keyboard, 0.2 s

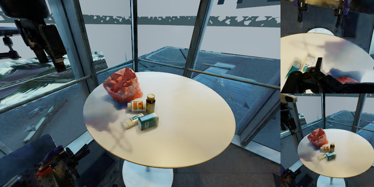R -241 102 297, -4 100 8, -84 -7 53, 88. Camera 418, 0 53 85, 100 0 0

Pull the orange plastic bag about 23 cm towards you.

> d12 f4 w15 q1
